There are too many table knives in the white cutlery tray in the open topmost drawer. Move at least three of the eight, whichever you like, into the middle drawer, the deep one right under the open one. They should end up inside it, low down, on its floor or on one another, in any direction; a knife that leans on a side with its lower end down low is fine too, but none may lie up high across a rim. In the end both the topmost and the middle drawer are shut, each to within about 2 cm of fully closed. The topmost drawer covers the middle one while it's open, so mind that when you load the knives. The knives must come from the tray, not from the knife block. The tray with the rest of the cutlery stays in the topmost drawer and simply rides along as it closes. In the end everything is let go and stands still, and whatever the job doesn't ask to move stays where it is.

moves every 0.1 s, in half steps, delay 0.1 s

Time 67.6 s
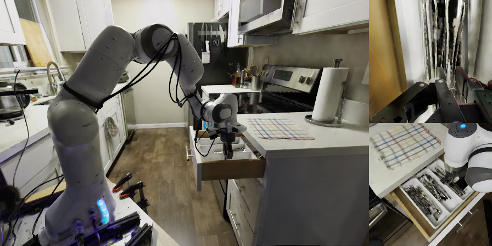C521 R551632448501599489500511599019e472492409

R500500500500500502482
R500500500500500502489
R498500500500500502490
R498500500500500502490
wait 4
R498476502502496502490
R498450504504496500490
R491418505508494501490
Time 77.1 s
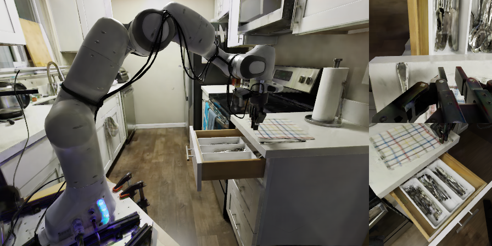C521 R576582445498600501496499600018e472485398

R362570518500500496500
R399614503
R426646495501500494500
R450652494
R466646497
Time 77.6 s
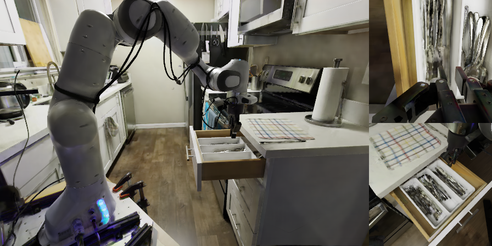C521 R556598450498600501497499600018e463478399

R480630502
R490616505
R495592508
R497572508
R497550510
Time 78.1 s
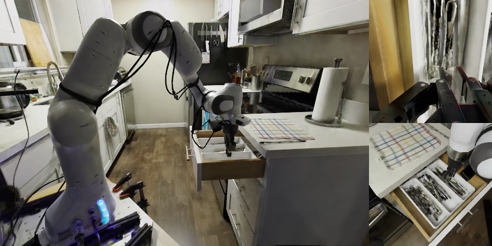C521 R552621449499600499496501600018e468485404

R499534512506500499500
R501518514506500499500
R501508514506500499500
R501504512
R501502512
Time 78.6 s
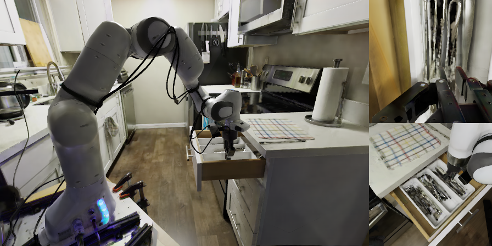C521 R552626449499600499497501600018e470488405

R501502510
R501502510
R499504508
R500504504
hold
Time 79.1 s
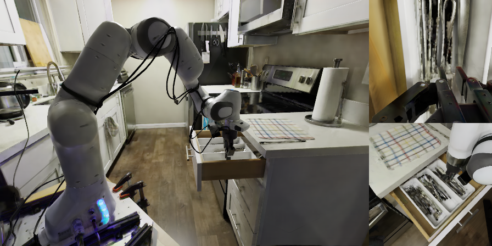C521 R552626450500600501497499600018e471488405

R498502496
R498500496
R496498498
R496498498
R496498500
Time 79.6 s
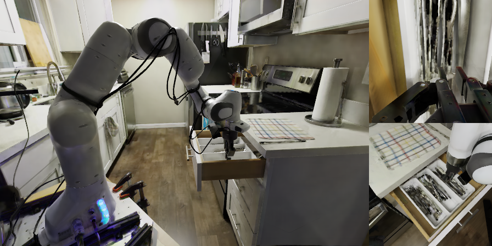C521 R553627450500600502497498600018e471489405

R496498500
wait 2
R500506498
R500516496
R500520496
R502524498
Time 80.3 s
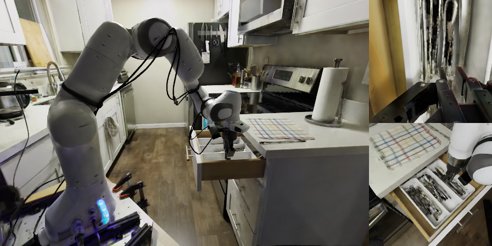C521 R552628450500600502497498600018e471489405

R504526498
R506524501
R506522501
R506518503
R508516503
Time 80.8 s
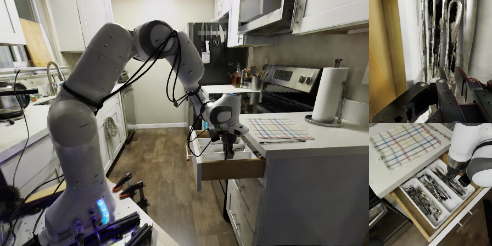C521 R551631449500600501497499600018e472490406

R508514505
R508512505
R508510505
R508508505
R508506505
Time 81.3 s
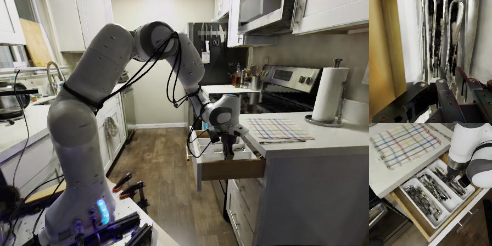C521 R551632449500600501497499600018e472491406

R508506505
R508506503
R506506503
R504506500
R500506500
R498506498
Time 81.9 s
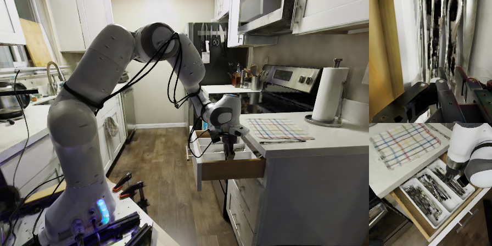C521 R553632450500600502497498600018e473491406

R496506498
R496506498
R496506498
R496506498
R496506498
R496506498
R496506498
R498506502
R499506506
R499506506
R500506504
R498506502
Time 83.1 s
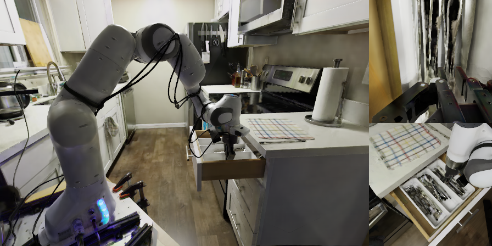C521 R553632451501600502496498600018e473492406

R496506502
R496498502
R496490500
R496484500
R494476499
R490474499
R488470499
R488470499
R488470499
R488470499
R488470499
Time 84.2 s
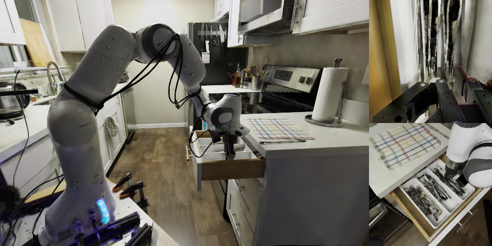C521 R553632451500600502496498600018e473492406

R490472499
R492476497
R492484495
R495492493
R497500494
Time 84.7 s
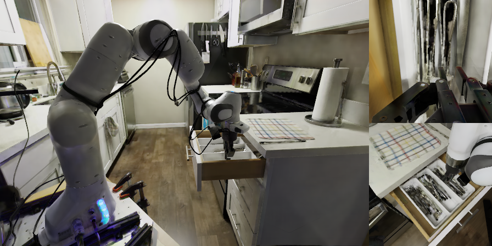C521 R552628451499600502496498600018e472489405

R500504496
R502506498
R506504499
R506504501
R506502501
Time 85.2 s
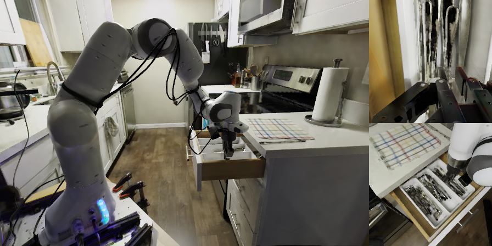C521 R551628450499600502496498600018e471489405

R506502503
R506504503
R506504503
R506504503
R506510503
R506516503504500498500
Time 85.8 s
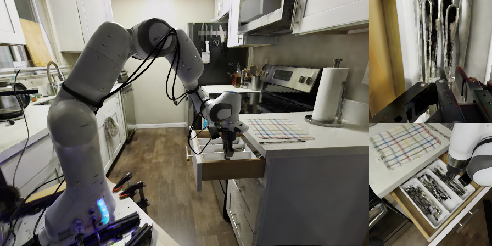C521 R551628450499600502497498600018e471489405

R506520503
R504522500
R502520500
R502518502
R502516502
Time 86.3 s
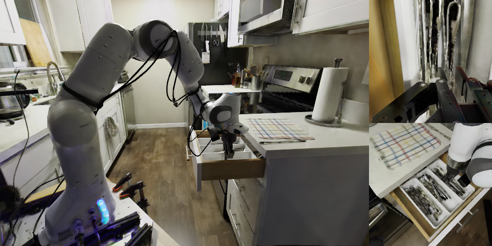C521 R552630450501600502497498600018e472490406

R502514502
R502514504
R502512504
R502510504
R502508504
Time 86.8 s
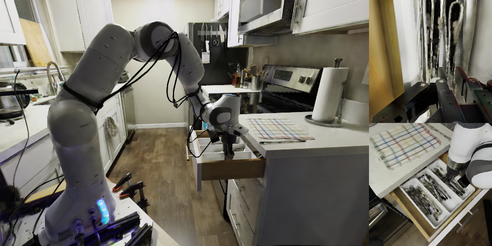C521 R552632450501600502497498600018e472491406

R502506504
R502506504
R502504504
R504502504
R504502502
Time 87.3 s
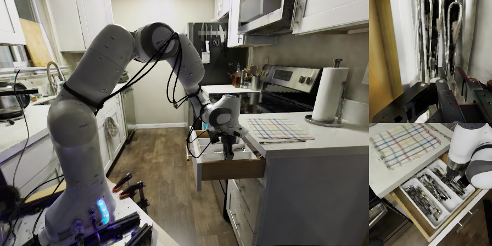C521 R552633450500600503498497600018e473491406

hold
hold
hold
hold
hold
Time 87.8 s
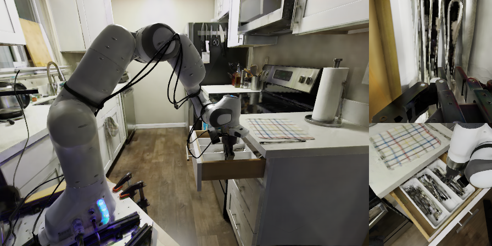C521 R552633451500600503497497600018e473492406

hold
R498498500500500502481
R498498500500500502481
R498498500500500502484
R498498500500500502486
R498498500498500502486
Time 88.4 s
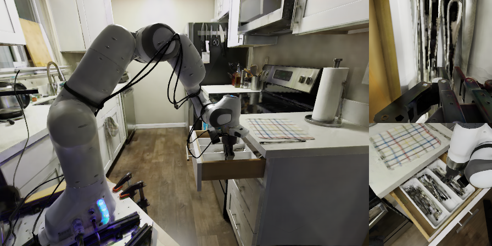C521 R552633451500600504497496600014e473492406

R498498498498500502486
hold
hold
hold
hold
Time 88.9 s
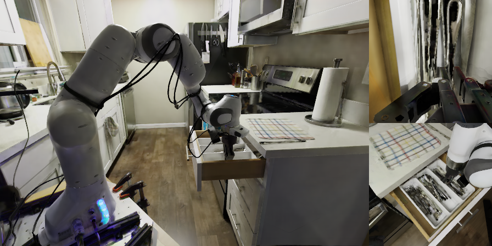C521 R552633451499600503497497600014e473491406

R500474498
R500450496
R495416493498498498490
R487388489496498498490
R456374480494496497490
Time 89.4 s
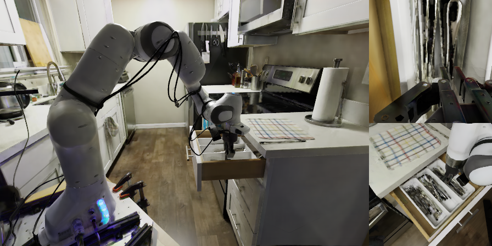C521 R553628452499600504496496600014e472489405

R426372471492494497490
R411390466492496497490
R407408466492498497490
R423434467494500495490
R439452468494502495490
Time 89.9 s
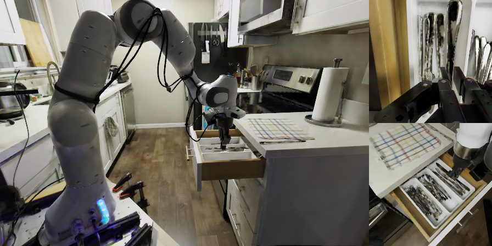C521 R544610451498600502492498600014e461478400

R458470472494502495490
R472482477496504496490
R482488482496504496490
R487490485496504496490
R489490487496504496490
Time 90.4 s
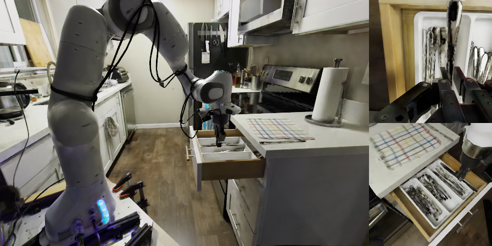C521 R539606448498600501492499600014e456473397

R489490487496504496490
R491490491
R493492493
R496494498
hold
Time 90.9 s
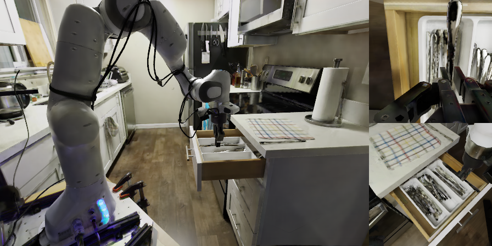C521 R538605447499600499493501600014e455472396

R504502500
R506504501
R506504503
R504504502
R504504502
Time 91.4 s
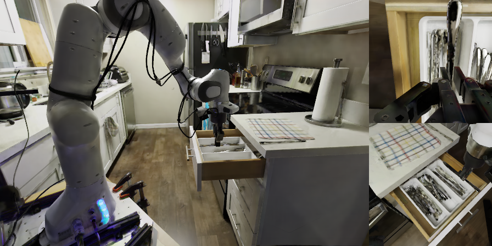C521 R537604447500600500494500600014e454471395

R504504502
R504504502
R504504502
R504476502
R504448502
R506402503
R504362498
R533360489
R564374480
R609420470
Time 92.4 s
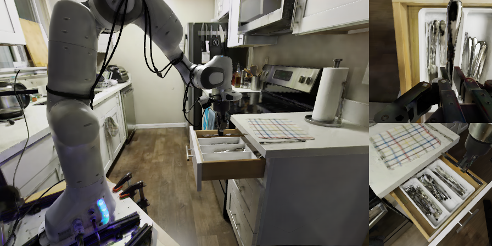C521 R542588447502600500494500600014e451469393

R644464465
R668494465497496506490
R681514470499496508490
R687520479501496508490
R688518485503494508490
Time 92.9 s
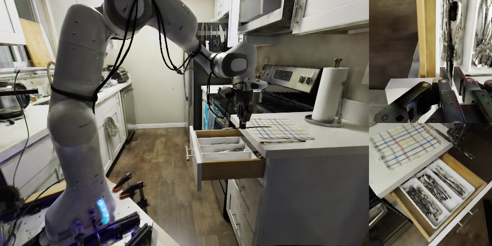C521 R567579439504600498496502600014e460475394

R682514486503494508490
R676512490503494508490
R641530497505494507490
R610546506508494505490
R571548516508494505490
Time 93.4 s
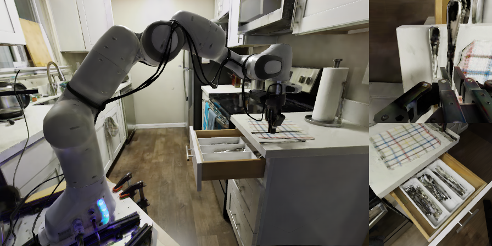C521 R596583432502600497496504600014e481495397

R536546521507494507490
R516532522507494507490
R506520521507494507490
R501508516508494505490
R499500514510496505490
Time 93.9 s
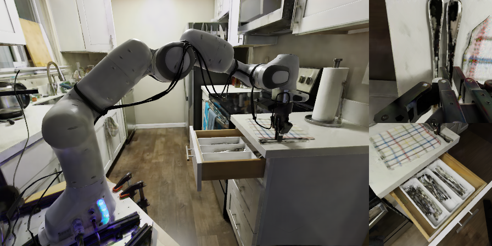C521 R603591432502600496495504600014e488507398

R497496514510496505490
R497496514510496505490
R497496512510496505490
R497496512509496507490
R497498508508496505490
R498498504504496504490
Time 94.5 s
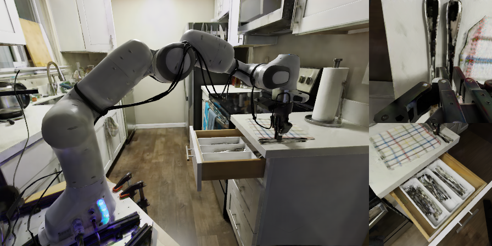C521 R603591434501600498495502600014e488507398

R500502502
R498502504
R500502504
hold
hold
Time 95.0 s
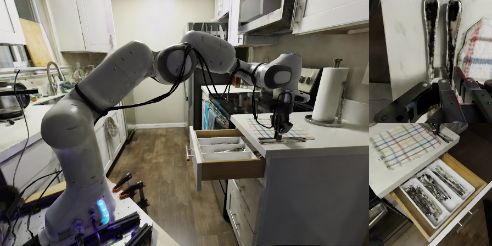C521 R603591434500600500493500600014e489508398

hold
hold
hold
R498500498500500500514
R498500498500500500513
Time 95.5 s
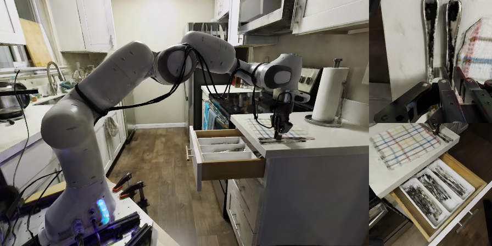C521 R603591434500600500493500600014e489509398

R498500498500500500513
R498500498500500500507
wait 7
R498474500
R498448500
R471436507502500500488
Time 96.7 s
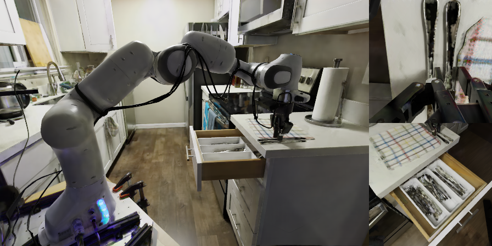C521 R603590434500600500493500600027e488507398

R444434515504500500488
R397452529504498500490
R358472541
R327486551504498500500
R307494549504500502500
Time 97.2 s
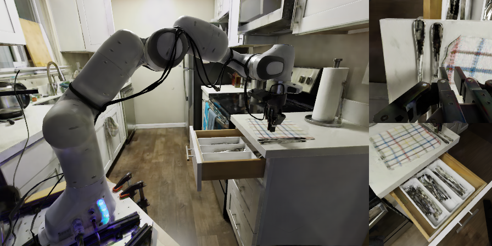C521 R593582439500600502491498600015e481495398

R301500542506502501500
R304504535506504501500
R335538521506504499500
R366570512506504499500
R407612502506506497500
